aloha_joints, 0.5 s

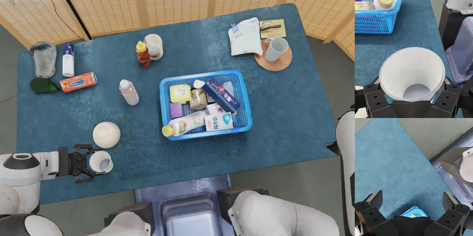R joints -24 -53 -13 -150 -10 98 55, 213 -441 369, 1 0 -100, -76 65 -1, 85. L joints 3 -3 37 -156 -38 108 113, 266 293 133, -2 -81 -58, -100 2 1, 68. Camera 152 25 1044, 25 -4 -97, -16 -99 0
[0.051, -0.047, 0.646, -2.725, -0.667, 1.877, 1.973, 0.80, -0.426, -0.923, -0.219, -2.621, -0.178, 1.713, 0.954, 1.00]

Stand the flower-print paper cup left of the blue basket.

[0.090, 0.228, 0.647, -2.624, -0.737, 1.815, 2.219, 0.80, -0.426, -0.923, -0.219, -2.621, -0.178, 1.713, 0.954, 1.00]
